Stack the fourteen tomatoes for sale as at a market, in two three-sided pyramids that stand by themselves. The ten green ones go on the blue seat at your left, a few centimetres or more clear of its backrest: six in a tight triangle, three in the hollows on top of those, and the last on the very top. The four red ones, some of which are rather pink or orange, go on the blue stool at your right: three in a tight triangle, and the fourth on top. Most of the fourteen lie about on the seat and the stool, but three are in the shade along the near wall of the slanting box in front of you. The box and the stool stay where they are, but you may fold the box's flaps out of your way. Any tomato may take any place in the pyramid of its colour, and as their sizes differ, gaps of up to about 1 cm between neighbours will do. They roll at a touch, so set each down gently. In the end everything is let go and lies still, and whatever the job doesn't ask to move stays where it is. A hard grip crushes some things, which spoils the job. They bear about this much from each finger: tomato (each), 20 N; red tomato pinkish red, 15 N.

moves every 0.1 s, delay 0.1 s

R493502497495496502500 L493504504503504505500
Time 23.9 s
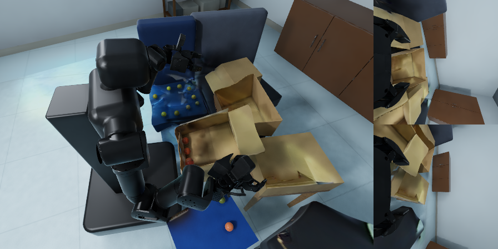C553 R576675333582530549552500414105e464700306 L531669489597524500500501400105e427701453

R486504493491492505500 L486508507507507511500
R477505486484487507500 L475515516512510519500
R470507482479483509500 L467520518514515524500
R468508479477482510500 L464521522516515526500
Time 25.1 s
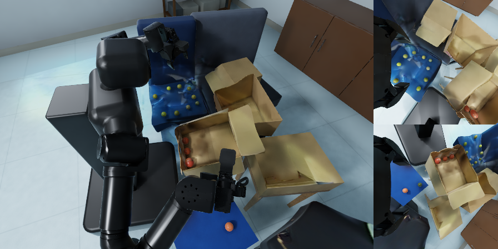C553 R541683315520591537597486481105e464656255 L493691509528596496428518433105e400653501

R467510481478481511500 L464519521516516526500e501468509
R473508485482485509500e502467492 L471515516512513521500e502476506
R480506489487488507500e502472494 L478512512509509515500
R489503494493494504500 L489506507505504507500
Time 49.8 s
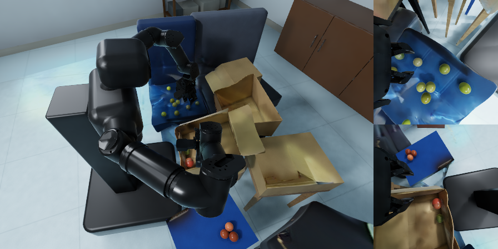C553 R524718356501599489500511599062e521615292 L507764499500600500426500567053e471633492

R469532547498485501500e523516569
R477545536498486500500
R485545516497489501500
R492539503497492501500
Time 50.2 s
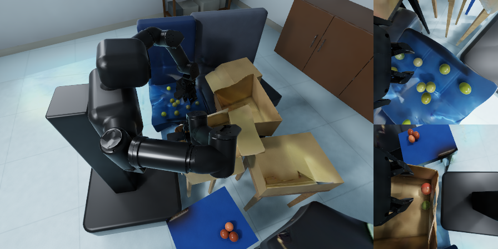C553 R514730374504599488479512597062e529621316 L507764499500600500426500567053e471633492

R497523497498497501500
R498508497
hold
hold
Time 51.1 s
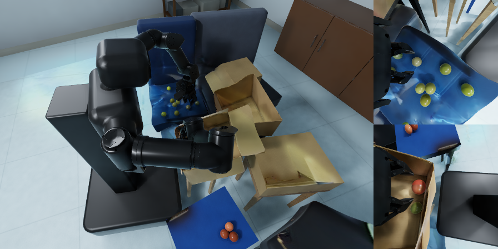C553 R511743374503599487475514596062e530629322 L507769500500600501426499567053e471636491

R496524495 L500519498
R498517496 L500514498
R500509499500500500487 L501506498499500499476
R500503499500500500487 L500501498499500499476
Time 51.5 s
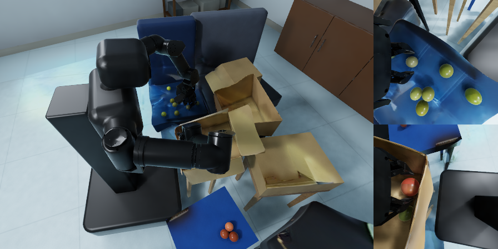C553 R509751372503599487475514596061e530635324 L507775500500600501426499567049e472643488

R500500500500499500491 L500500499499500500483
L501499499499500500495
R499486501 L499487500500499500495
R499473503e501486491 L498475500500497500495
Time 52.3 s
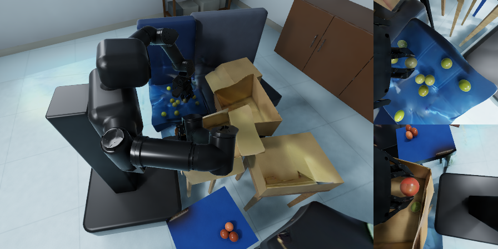C553 R509732372502599486474514596052e529624316 L499765508501600500416501553033e463634497

R527460463 L466506534500486501500
R532472451502500499500 L476511525501490500500
R535486443502500500500 L488508511500495500500
R535494442502500500500 L495502504
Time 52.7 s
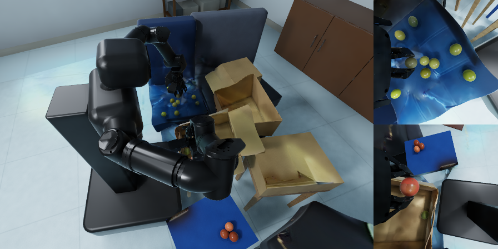C553 R519718357502599490472510595052e523613296 L487767520500600500407500537033e454635502

R536503440502501500500
R534508441
R534513440502502500500
R533515441
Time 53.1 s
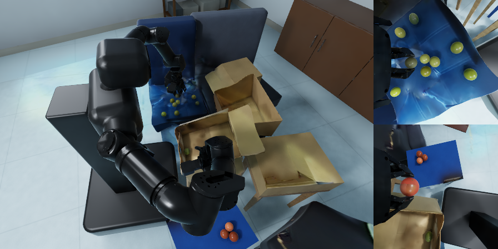C553 R532719333501600493470507595052e512613278 L486767521500600500407500536033e453635502

R532519441501501500500
R532522443502500500500
R530527443501501501500
R528530443501501501500
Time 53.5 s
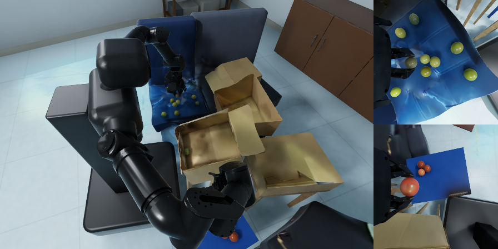C553 R546728311501600497469503595052e508617272 L487767521500600500407500536033e453635502

R525536447
R523540449500500501500
R514538465
R507534477
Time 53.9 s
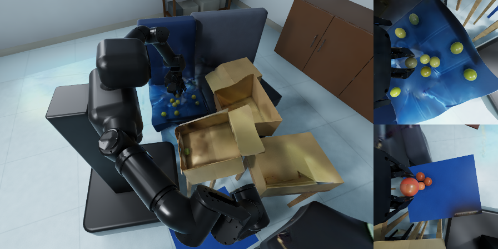C553 R556742292501600500469500595052e511622275 L487767521500600500407500536033e453635502

R501520491
R499507495
hold
hold
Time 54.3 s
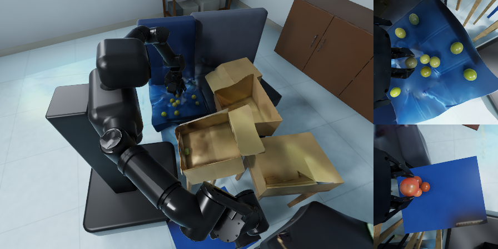C553 R557748287500600499469501595052e514626278 L487767521500600500407500536033e453635502

hold
R501507501501500500500 L501492499500504500500
R501514500 L501483497500508500500
R500517499 L501486494500520500500
R499517500 L500493490500531501500
R499512501 L500497487501534501500
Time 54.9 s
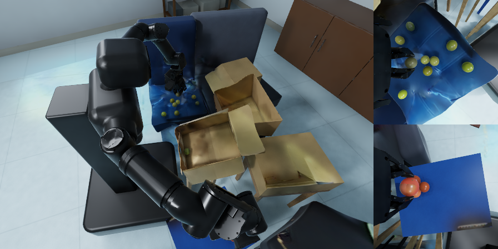C553 R557753287500600500469500595052e516629280 L488762519501600499417501556033e453631502

R499508501 L502498488501534500500
R501503501500500500512 L501501487500533501500
R501501501500500500512 L501502488500533501500
R501498501500500500509 L500502488501534501500
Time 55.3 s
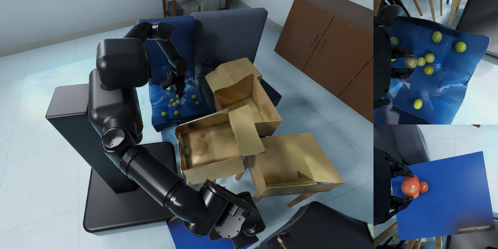C553 R557756287500600500469500595058e517631281 L489762513501600499455501589033e459628499

R500497501 L500503488501533501500
R500481501 L502504487500533500500
R500466500 L502504488500534500500
R503446500501500499540 L500505488501533501500
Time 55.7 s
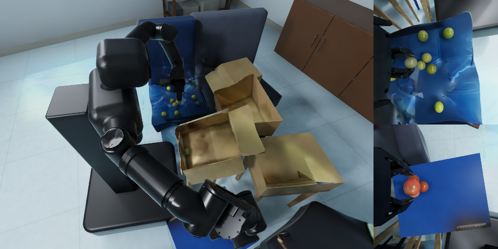C553 R557752287499600499469500595063e515628279 L490763508501600499504501600033e464627496

R503432502501500499540 L501506488501533500500
R505443503501501498531 L500509489500531500500
R506459504502501498513 L497512491500527501500
R501481501 L497509496500515501500
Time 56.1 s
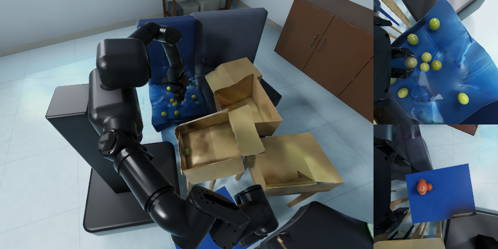C553 R557730287499600499469500595104e509618272 L492765503501600500549500587033e469626493

R501494500 L497504499500504501500
L498501502
hold
L499500502
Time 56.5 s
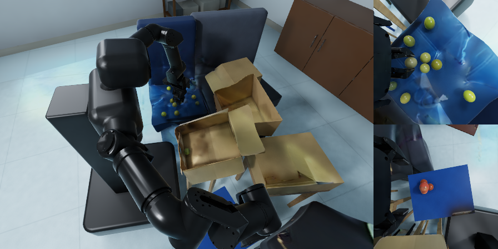C553 R558727287500600500469500595105e507616271 L491767502500600499555501583033e471628492

L499500502
hold
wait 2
L500508500
L500515500
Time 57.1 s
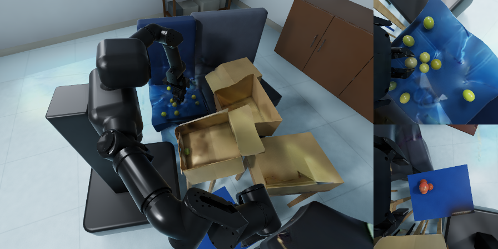C553 R557727287500600500469500595105e507616271 L491767503500600500556500583033e471628491

L500518498
L503516498
L503512498
L502508498
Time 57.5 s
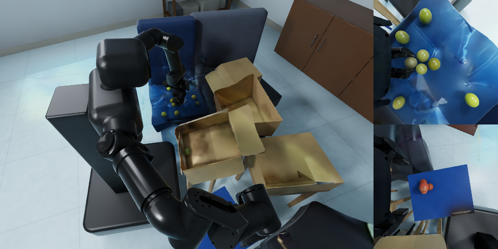C553 R557727287500600500469500595105e507616271 L491774503500600500556500583033e472634490

L502503497500500500514
L502501497500500500512
L502499498500500500508
L501497498
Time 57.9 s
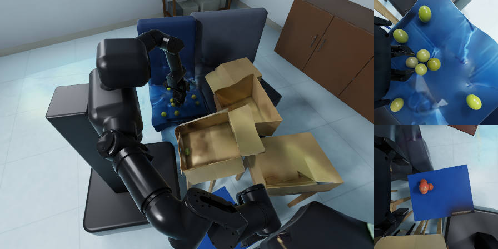C553 R557727287500600500469500595105e507616271 L491775503500600500556500583043e472635490

L501486497500497499500
L499475497500495499500
L484472489500483500512
L471473479500471500512
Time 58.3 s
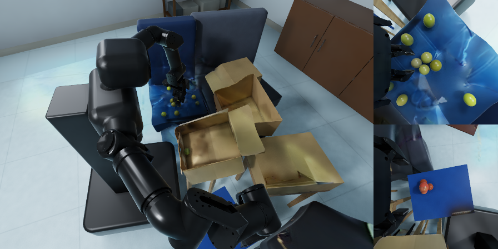C553 R557727287500600500469500595105e507616271 L490768502501600501550499587046e470629492

L461481469498467501508
L460488467498467501500
L458495465498467501500
L460499464499468500500
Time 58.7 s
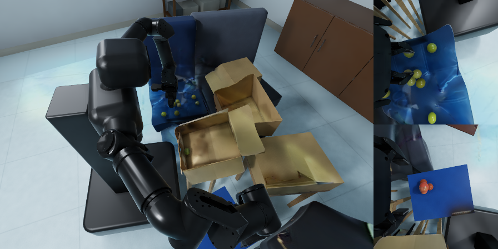C553 R557727287500600500469500595105e507616271 L475762491500600501503499600055e458623500

L467505471499475500500
L474509477498481500500
L487506488499490500500
L497501493
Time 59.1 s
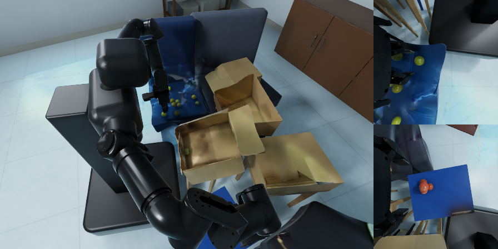C553 R557727287500600500469500595105e507616271 L463764482500600501470499596055e446627505

L504499498
L503499498
L503499499
hold
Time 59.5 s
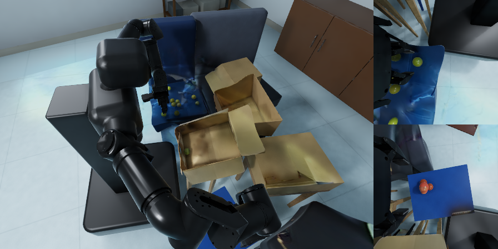C553 R557727287500600500469500595105e507616271 L463764481500600500469500595055e445628505

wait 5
L499508499
L499516499
L499523500
L500525501
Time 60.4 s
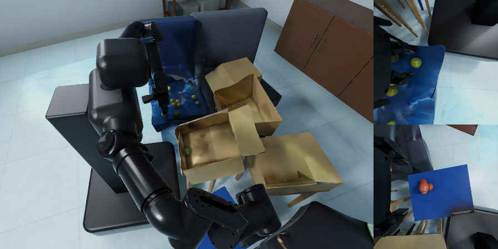C553 R557727287500600500469500595105e507616271 L463768480500600500469500595055e447631505

L500520501
L500514501
L501507500500500500475
L500502500500500500475
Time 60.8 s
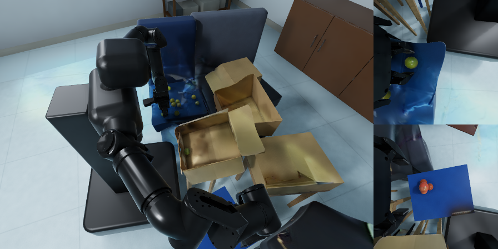C553 R557727287500600500469500595105e507616271 L463775481500600500469500595052e450636503

L500500500500501499484
L500500500500501499495
L502490503500500500495
L504481505
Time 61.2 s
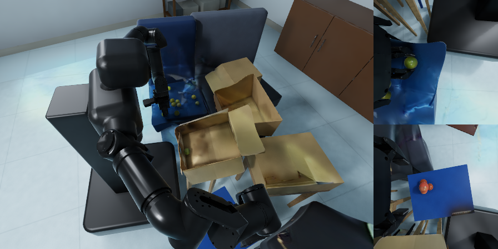C553 R557727287500600500469500595105e507616271 L463774481501600500470500595036e450636503

L521477520500498500506
L534477533500496500500
L549480545502496499500
L552484547501497499500
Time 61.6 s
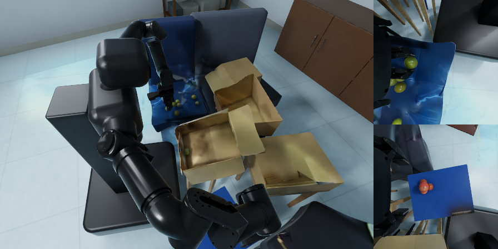C553 R557727287500600500469500595105e507616271 L472766489499600499466501594036e450629503

L555491548501497499500
L554496549502496499500
L538508535502497499500
L524517524
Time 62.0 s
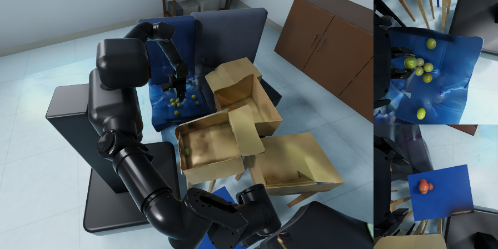C553 R557727287500600500469500595105e507616271 L493763507501600499461501592036e460629499

L507514510
L503505505
hold
hold
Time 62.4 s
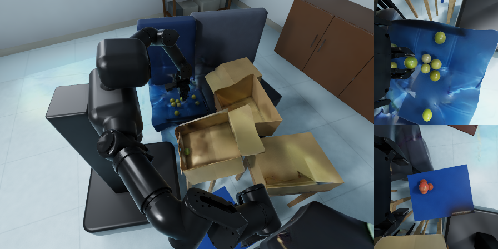C553 R557727287500600500469500595105e507616271 L497767511500600500460500592036e465635496

hold
L499508499
L498515500
L498518500
L500517501
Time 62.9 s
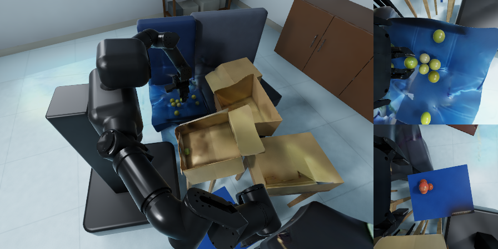C553 R557727287500600500469500595105e507616271 L496770511500600500460500592036e466638495

L501512500
L500507501
L501503501500499500514
L501501501500499500512
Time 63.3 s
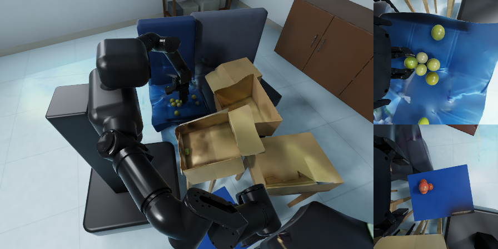C553 R557727287500600500469500595105e507616271 L496775511500600500460500592037e467642493

L501499500500500500508
L500498499
L500485500
L500474501
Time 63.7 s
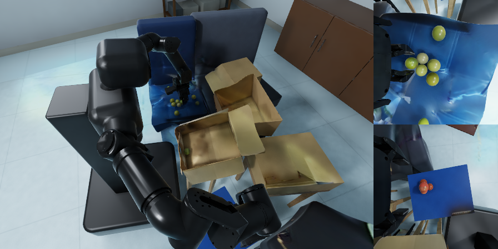C553 R557727287500600500469500595105e507616271 L497774511500600499459501591047e466641494

L498470496501510500500
L493471489500520500500
L491479481500527500511
L489487476500531500511
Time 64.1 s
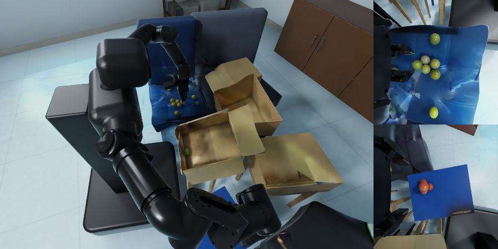C553 R557727287500600500469500595105e507616271 L496762508501600500479500598048e464630496

L487494471499533501507
L488496471499533501500
L488499471500532500500
L487501471500532500500
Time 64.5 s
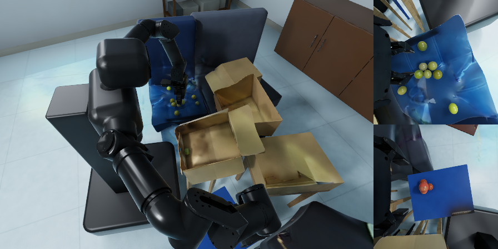C553 R557727287500600500469500595105e507616271 L493760497501600500527500596057e465623495

L486503472500533501500
L487504473500533501500
L488509477500528501500
L489512481500523501500
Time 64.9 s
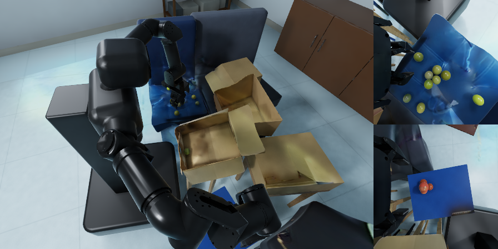C553 R557727287500600500469500595105e507616271 L489761485501600500569499573057e470621491

L491509490500512501500
L495503498
L497501502
L498500501
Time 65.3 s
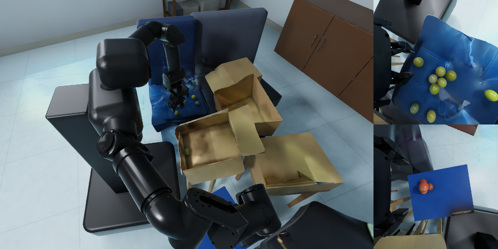C553 R557727287500600500469500595105e507616271 L487763481500600500579500561057e474623489

L498500501
L498500501
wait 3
L500508500
L500517500
L500523499
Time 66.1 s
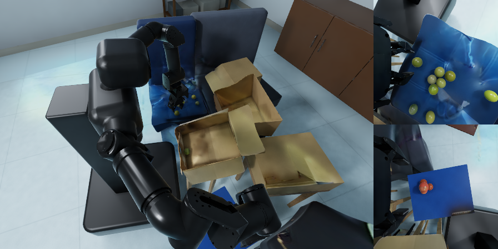C553 R557727287500600500469500595105e507616271 L486766482500600500579500561057e474625489

L502524498
L502519499
L502514499
L503507498500500499475
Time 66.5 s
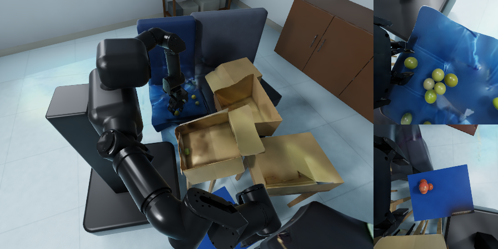C553 R557727287500600500469500595105e507616271 L486774482499600500579500561057e475632488

L502502497499500500475
L503500498499500500483
L503500498
L502490500500503499500
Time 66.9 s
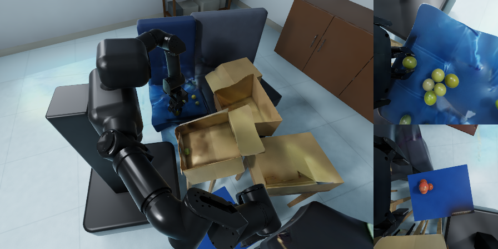C553 R557727287500600500469500595105e507616271 L486775482499600500579500561037e475633487

L502479501500507500500
L499478511500518500506
L495482518500529500500
L492487524501531501500
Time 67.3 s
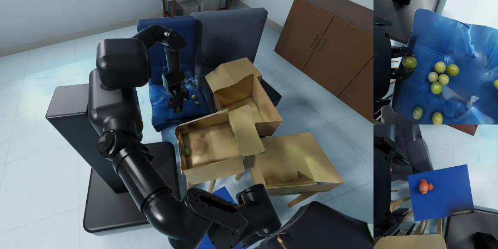C553 R557727287500600500469500595105e507616271 L487768484501600499590500543037e475627487

L492491526501531501500
L493499524501526501500
L494505523501521501500
L496505513501511501500
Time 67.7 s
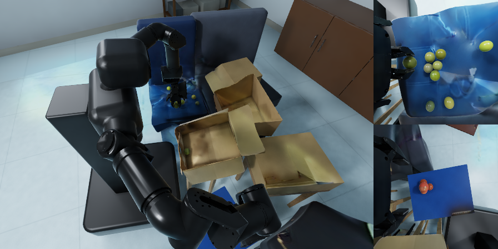C553 R557727287500600500469500595105e507616271 L485766492500600499600500502037e476623486

L498502506
hold
L499500502
L499500502
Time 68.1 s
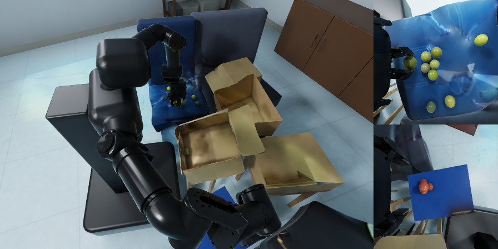C553 R557727287500600500469500595105e507616271 L484766494500600500600500496037e477625486

L500500502
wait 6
L499508501
L498515502
L500518499
L502517497
L502512497
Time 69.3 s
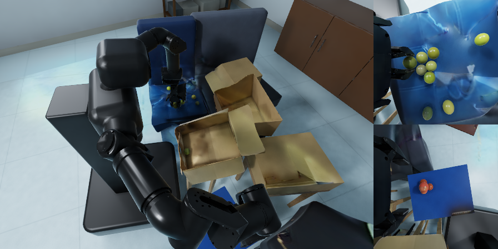C553 R557727287500600500469500595105e507616271 L483772496499600501600501496037e477630486

L502508497
L503504497499500499514
L503501496499500499512
L503498496499500499508
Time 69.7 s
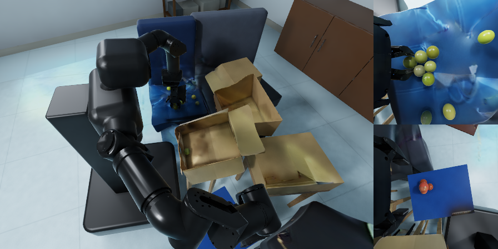C553 R557727287500600500469500595105e507616271 L483775496499600501600501496044e477633485

L503497497
L502484497
L501472497
L514467509503502499506
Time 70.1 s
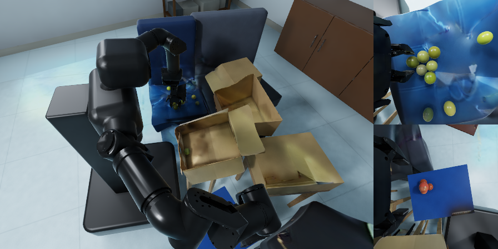C553 R557727287500600500469500595105e507616271 L483771495499600500600501496048e478629485

L527468518507504498506
L543480529512506497500
L551491536515507498500
L556501538515508497500
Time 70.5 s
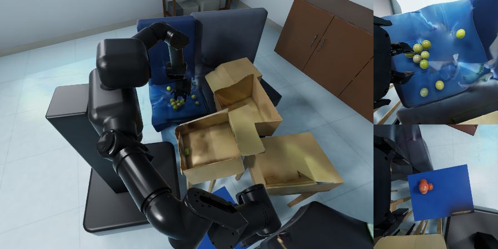C553 R557727287500600500469500595105e507616271 L495761505501599514599500490053e480622482

L557507536514508497500e509528491
L542513529511506498500e503531496
L532514519507504497500
L515510508503502499500
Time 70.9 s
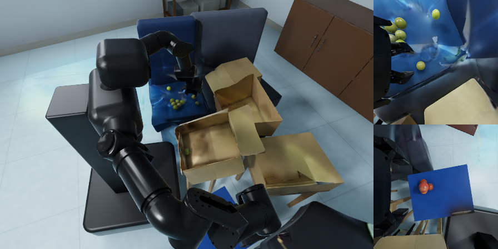C553 R557727287500600500469500595105e507616271 L514763520506595532598500480053e484631477

L506503500
L502501497
L502501497
L502501497
L502500496
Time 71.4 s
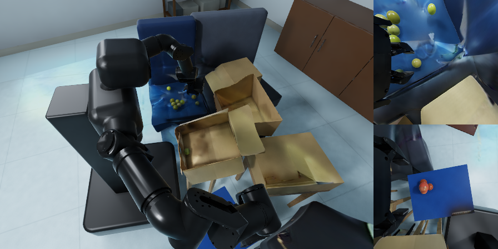C553 R557727287500600500469500595105e507616271 L517765522507594534598500479053e484635477

L501500497
hold
hold
hold
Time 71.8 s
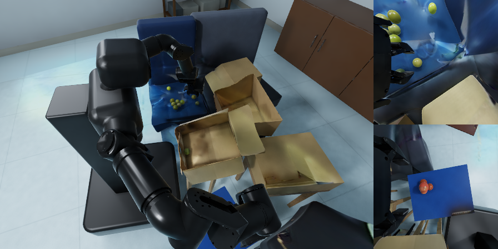C553 R557727287500600500469500595105e507616271 L517765521507594533598500479053e484635477

hold
L500508502
L501516504
L500522507
L500523509
L500518508
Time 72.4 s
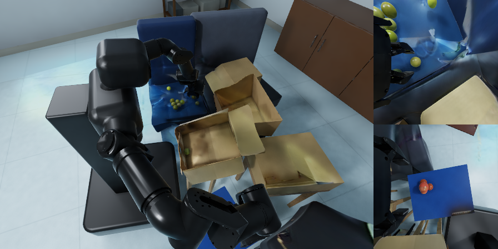C553 R557727287500600500469500595105e507616271 L518771522507594533598500479053e483642477

L500513507
L500506505501500500476
L499502503501500500476
L499500502501500500484
